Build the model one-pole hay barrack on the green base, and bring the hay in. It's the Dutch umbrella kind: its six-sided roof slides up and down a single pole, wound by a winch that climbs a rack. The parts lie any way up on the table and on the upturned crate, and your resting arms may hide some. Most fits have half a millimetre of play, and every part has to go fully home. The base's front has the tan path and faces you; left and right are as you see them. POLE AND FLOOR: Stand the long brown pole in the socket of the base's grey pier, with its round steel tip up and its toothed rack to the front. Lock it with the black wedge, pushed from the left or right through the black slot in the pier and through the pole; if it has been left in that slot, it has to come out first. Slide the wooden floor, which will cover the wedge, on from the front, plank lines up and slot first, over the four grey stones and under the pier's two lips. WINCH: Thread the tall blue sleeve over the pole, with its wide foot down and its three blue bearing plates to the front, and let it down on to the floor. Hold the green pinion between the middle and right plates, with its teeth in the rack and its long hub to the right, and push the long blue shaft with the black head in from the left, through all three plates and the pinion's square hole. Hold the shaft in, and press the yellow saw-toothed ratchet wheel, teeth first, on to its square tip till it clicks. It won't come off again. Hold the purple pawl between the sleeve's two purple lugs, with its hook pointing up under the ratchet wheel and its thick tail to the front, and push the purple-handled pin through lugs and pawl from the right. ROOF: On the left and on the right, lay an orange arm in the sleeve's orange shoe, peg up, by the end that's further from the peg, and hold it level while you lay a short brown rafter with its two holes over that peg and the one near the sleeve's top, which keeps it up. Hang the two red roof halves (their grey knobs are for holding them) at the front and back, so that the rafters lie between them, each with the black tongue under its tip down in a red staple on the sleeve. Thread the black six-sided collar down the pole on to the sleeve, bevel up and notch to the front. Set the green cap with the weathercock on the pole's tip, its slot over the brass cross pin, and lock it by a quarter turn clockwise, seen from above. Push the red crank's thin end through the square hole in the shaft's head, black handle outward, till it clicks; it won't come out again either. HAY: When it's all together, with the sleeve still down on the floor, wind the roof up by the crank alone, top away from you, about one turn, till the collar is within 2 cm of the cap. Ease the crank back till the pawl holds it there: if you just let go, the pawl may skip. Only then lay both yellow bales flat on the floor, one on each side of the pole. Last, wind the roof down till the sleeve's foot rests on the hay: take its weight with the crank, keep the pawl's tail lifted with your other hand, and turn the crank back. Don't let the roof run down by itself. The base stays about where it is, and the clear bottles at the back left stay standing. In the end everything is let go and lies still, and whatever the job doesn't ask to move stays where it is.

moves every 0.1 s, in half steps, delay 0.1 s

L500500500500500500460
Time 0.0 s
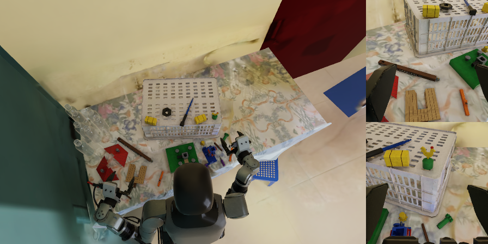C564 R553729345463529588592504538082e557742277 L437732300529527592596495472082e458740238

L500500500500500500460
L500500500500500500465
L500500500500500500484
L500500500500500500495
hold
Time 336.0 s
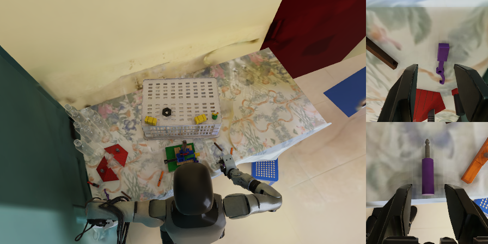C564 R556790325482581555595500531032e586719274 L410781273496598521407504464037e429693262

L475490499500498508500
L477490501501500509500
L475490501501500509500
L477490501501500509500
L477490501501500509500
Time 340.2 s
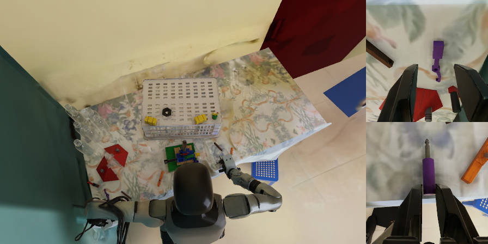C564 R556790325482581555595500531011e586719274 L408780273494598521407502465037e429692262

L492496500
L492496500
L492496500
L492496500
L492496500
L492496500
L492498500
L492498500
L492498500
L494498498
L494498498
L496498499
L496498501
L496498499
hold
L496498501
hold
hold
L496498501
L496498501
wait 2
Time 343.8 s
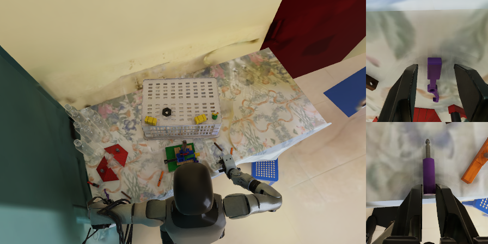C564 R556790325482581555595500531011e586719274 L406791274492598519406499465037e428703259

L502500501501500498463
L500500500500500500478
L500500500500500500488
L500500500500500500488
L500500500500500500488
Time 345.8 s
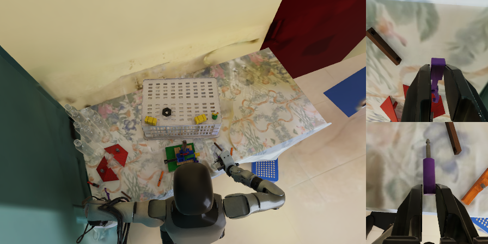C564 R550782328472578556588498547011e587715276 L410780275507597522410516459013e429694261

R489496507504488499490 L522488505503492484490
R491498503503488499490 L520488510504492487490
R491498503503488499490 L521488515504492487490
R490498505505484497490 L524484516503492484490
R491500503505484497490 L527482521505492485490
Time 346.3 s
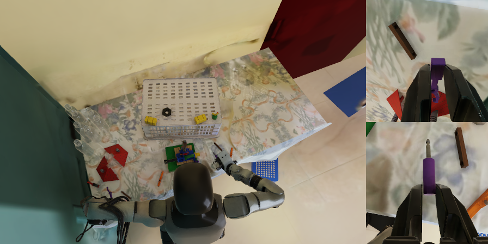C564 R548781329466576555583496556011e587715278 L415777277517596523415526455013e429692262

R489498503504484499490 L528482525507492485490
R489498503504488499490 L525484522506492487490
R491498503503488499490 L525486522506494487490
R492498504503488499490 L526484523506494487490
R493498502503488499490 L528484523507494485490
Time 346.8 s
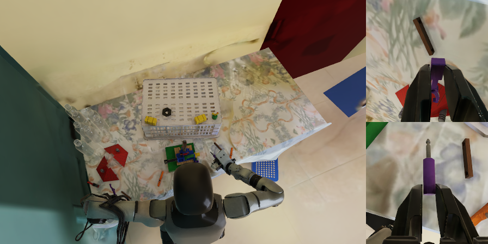C564 R545780330461575554576494564011e587715279 L420774280524593527420535452013e430690263

R493500502503488497490 L530484526507494485490
R493498502503486497490 L530484526507494485490
R495498503503486497490 L530484526507496485490
R496500501503488499490 L526484523504496487490
R497498503503490499490 L526484523504496487490
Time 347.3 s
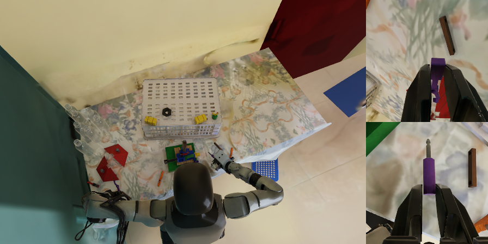C564 R544780330457575551570491571011e586715280 L425771284532590531425544451013e430689264

R497498503503490499490 L528484523506496487490
R497498503503488497490 L530484524507496485490
R497500501503488497490 L532484525507496485490
R497500501501488496490 L532482525504498487490
R497500501501488498490 L532482525504498487490
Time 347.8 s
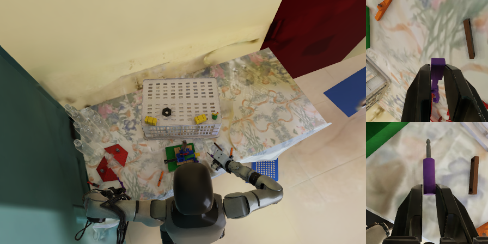C564 R542780330454574548563489577011e586715281 L431768288539586533430552450013e431688264

R497498501501488498490 L532482525507498485490
R499500502503490499490 L525488520505498489490
R499498502503490499490 L526486518505498489490
R501500503503490497490 L530484520504498487490
R500498500501490496490 L533482521504500487490
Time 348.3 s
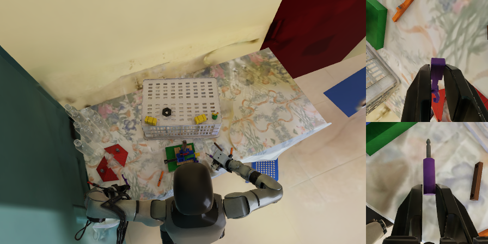C564 R542779331450574545557488582011e586714282 L436766291546582535435558451013e431687264

R502500501501490496490 L535482521505500485490
R502498501501488498490 L535482521505500485490
R503498503501488498490 L535482521505500485490
R501498503501488496490 L537482522505500485490
R504500501501490496490 L532484518504500487490
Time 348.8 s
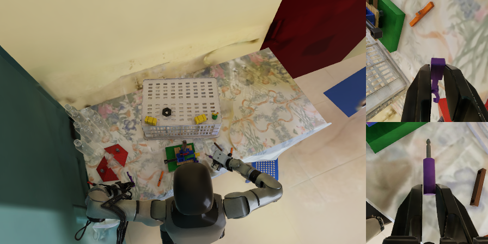C564 R541779330448575540549488586011e586714282 L442763294553577536440564452013e431686265

R504500501501490496490 L532484518504500487490
R506500502501490498490 L535484515504502487490
R504498501503490499490 L539482516504502487490
R506498502503488499490 L539482516504502487490
R504498501501488496490 L538482518505502485490
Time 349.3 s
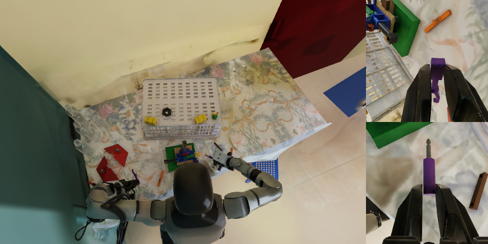C564 R541779330445575536541487590011e585714283 L448760296559572536445569453013e431686265

R506498502501488496490 L539482516505502485490
R504498501501488496490 L539482516505502485490
R506498502501492498490 L531484514504502489490
R506498502501492498490 L534486513504504487490
R506498502501490498490 L538486512504504487490
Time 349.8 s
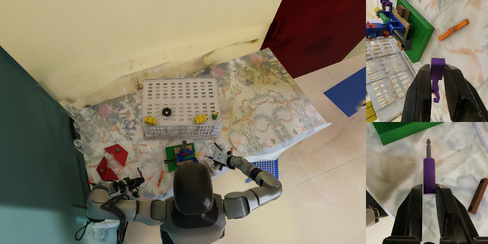C564 R541779330444576532534487593011e585713284 L454758298565567536449574455013e431687265

R508498502503488499490 L541484511505504485490
R508496502503488499490 L541482511505504485490
R506496502501488498490 L543482511503506484490
R503496503501486498490 L543482511503506484490
R506498502501488498490 L543482511503506484490
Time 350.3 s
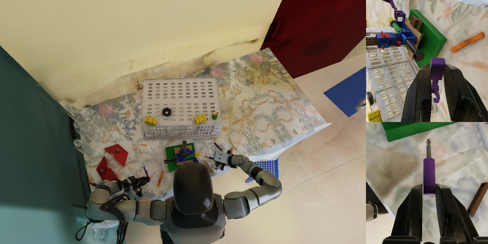C564 R542779330442577526524486596011e585713285 L461756298573560533454578458013e431688264

R504498501502488501490 L541484511505504483490
R502496501502488501490 L543486509505506483490
R501494503502486501490 L543486509505506483490
R499494502502486501490 L544486507507506485490
R501496503501488503490 L542486507507506485490
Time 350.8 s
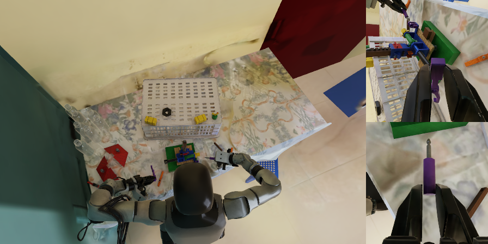C564 R542778329439576521515485598011e584713286 L469755299579552531461583460013e429692264

R501496503503488503490 L542486507507506485490
R501494503504490501490 L537488507504506487490
R499494504504490501490 L538490506504506487490
R497494503503490503490 L540492506507506485490
R501494504503490503490 L542494507507506485490
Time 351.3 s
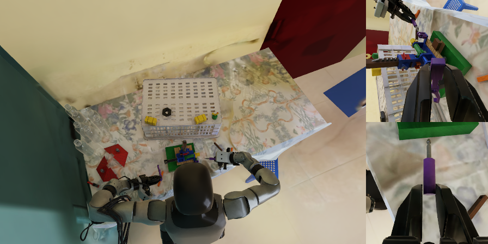C564 R542777329436575517507484598011e584714287 L476754299585544529467587463013e429697263

R499492504503488503490 L540496506508506488490
R497492503503488503490 L540496506508504488490
R497492503503490503490 L540496506509504486490
R499494504505490504490 L542494507507504485490e501526511
R499494504503492503490 L532494504505504489490e501518511
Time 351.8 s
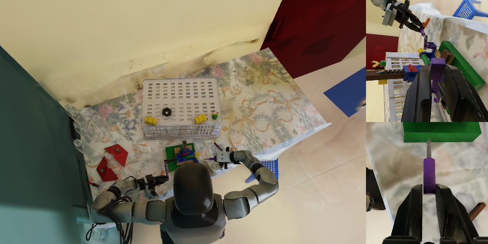C564 R541777329433573512498482598011e583715288 L484755300589535529474591468013e428704263

R498494506503494503490 L532500499503502490490
R496492505505494504490 L535504496502500488490
R494492505505494504490 L537504501504500487490
R494490506505492504490 L537504503504500489490
R496490507505492504490 L536504505504498489490
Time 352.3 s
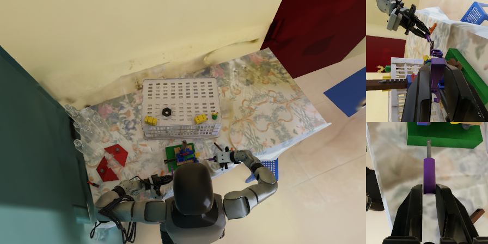C564 R540776328431572509493480598011e582716288 L490757300591529529480593470013e429710264

R496492507505492506490 L534506506505498491490
R496492507505494506490 L534504506505498489490
R496490507505494504490 L534504504505498491490
R498490508505496504490 L534504504505498491490
R496490507505496504490 L534504504505496491490
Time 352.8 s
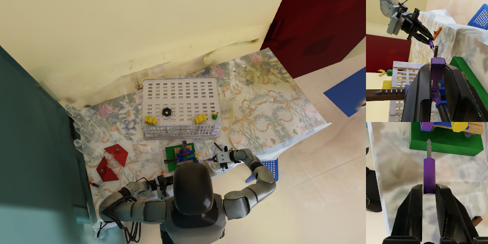C564 R539775328429570507487478597011e581717289 L497760301592523531486595472013e431718264

R496492507505496504490 L534504504503496490490
R496492507505496504490 L534504504503496490490
R496492507505496504490 L535504502503496490490
R496492507505498504490 L535504502503496490490
R496492507505498504490 L535504502502496492490
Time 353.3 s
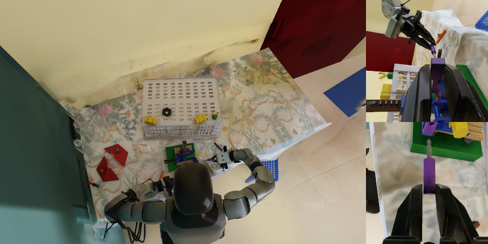C564 R538775328428569505484476596011e580717289 L504762301593517534492596473013e434725264

R496492507505498504490 L532502504502496492490
R498492508 L533500502500494492490
R498492508 L533500502500494492490
R500494508 L534498500502496492490
R500494508 L531498501502496492490
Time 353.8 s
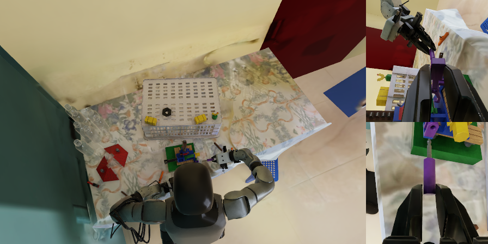C564 R538775328427568505483475595011e580718290 L511765302592514537497596473013e438731263

R500494508 L529496501502496492490
R500494508 L527496500500496492490
R500494508 L525494499500498492490
R500494508 L523494499500498492490
R500494508 L521492500502498494490
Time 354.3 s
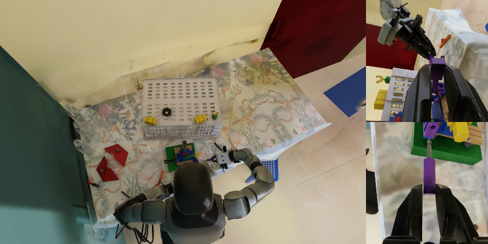C564 R538775328427568505483475595011e580718290 L515766301591511539500596473013e441735263

R500494508 L521490500502498494490
R500494508 L519490500502498494490
R500494508 L519490500500498492490
R498494508 L517490499500498494490
R498494506 L519488500500498494490
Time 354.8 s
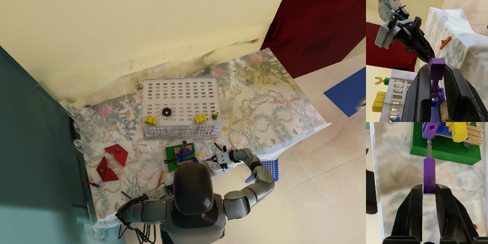C564 R538774328427568505483474595011e580718290 L518767301591510541502596473013e443737262

R498496506 L519488500502498494490
R500496506 L519486500502498492490
R502496507 L517488499502498492490
R500496506 L517488499500498492490
R499496504 L517488499500498492490
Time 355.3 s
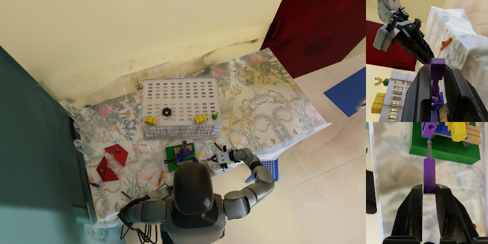C564 R538775328427568506483474595011e580718290 L520767301590509542503596473013e445738262

R499496504 L517488499500498494490
R498496506 L517488499502498494490
R498496506 L517486499502498494490
R499496504 L515486498502500494490
R501494504 L511486499500500494490
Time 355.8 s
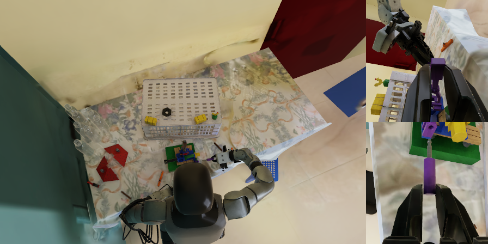C564 R538775328427568506483474595011e580718290 L522767301590508543504596473013e446739262

R501494504 L509486499500500494490
R501496504 L508486500500500494490
R501496504 L508486500502500494490
R501496504 L509486499500500494490
R501496504 L511484499500500492490
R501496504 L509484499500500492490
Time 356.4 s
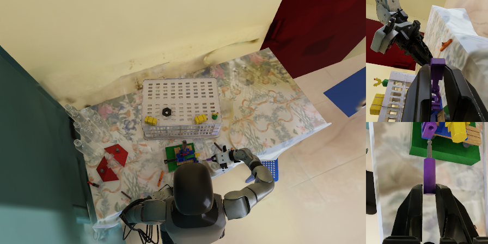C564 R538775328427568505483474595011e580718290 L522768301590508543504596473013e447739261

R501496504 L509484499502500494490
R501496504 L509482499502502494490
R501496504 L508484500502502494490
R501496504 L509482499500502494490
R501496504 L508482500500500492490
R501496504 L508482500502500494490
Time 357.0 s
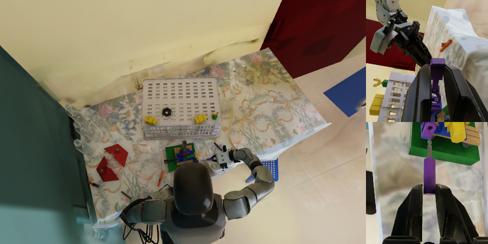C564 R538774329427568506483474595011e580718290 L522768301590509543504596473013e447739262

L510482501502500492490
L510482501502500492490
L510482501500500492490
L508484500500500494490
L508482500502500494490
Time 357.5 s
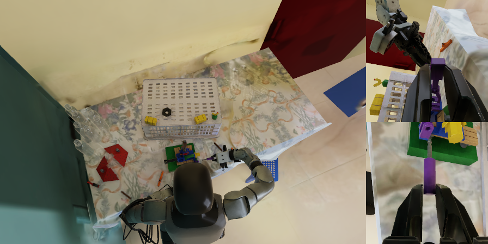C564 R538774329426567506484473595011e580717290 L522768301590508543504596473013e447740262

L513480506504500493490e506504502
L518474516509498490490e511508505
L519472520511496491490e514510509
L511476518509496492490e509506505
L507480511506498494490
L508482507504500495490
L509482505504500495490
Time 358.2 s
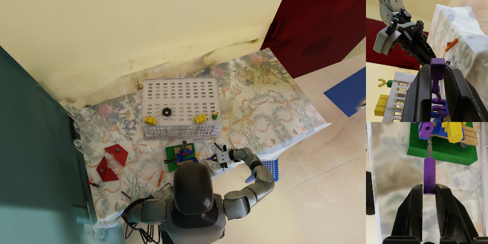C564 R538774329426567506484473595011e580717290 L524767303589505544506597477013e448740262

L509480505502500494490
L507480504502500492490
L507480504502500492490
L507478504504500493490
L506480506504498493490
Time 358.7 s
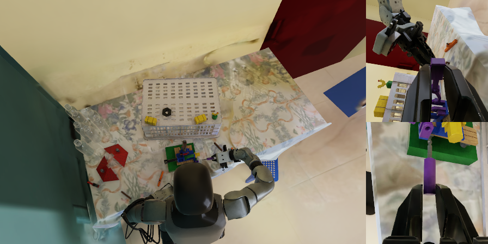C564 R538774329426567506484473595011e580717290 L524767303590506544505597477013e448741262

L506480506504498493490
L506480506502498492490
L507482504502500494490
L507482504502500494490
L507482504502500494490
L507480504502500492490
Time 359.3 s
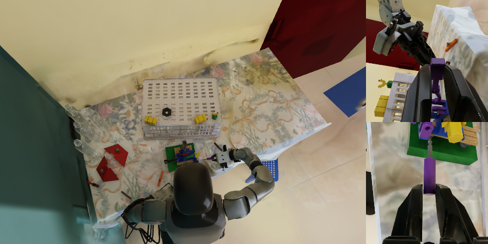C564 R538774329426567506484473595011e580717290 L524767303590506544505597477013e448741262

L507480504502500492490
L506480506502498492490e504502501
L505480510505498489490e505504504
L503480511506496487490e505504504
L504480508505498489490e505504504
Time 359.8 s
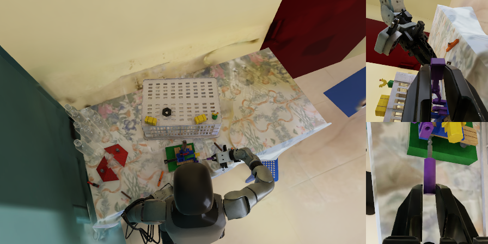C564 R538774329426567506484473595011e580717290 L524767304589503545508597478013e448741262

L506480506504500493490
L510480503502500492490
L508482502502500492490
L508482502502500494490
L508482502502500494490
L508482502502500494490
L508480502502500492490
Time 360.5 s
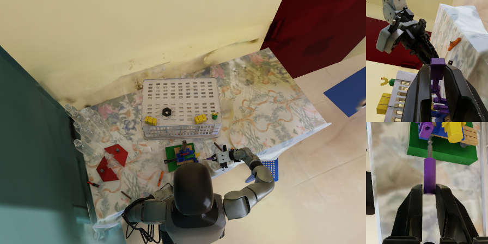C564 R538774329426567506484473595011e580717290 L524767304589503545508597479013e449741263

L508480502502500492490
L508480502502500492490
L507480504502500492490
L508480502502500492490
L507482504502500494490
L505484504
L505484504
L505486504
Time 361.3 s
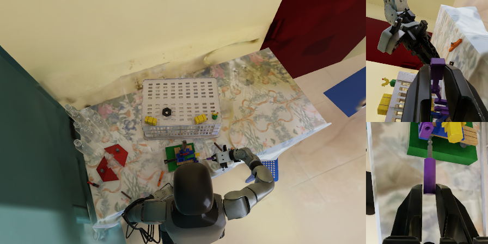C564 R538774329426567506484473595011e580717290 L524766304589502545509597479013e449741263

L505486504
L505486504
L505486504
L505486504
L505486504
L505486504
L503490505
L501494503
L501496503
L501496503
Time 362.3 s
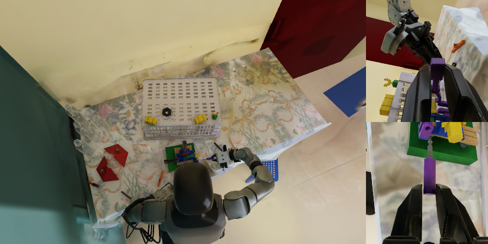C564 R538774329426567506484473595011e580717290 L525764304589500545511597479013e449741263

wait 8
L499506497499500502490e498500499
L495514494498500506490e497498497
L494518494497500510490e497498497
L494516492498502508490e497498497
L498510493
L500506494
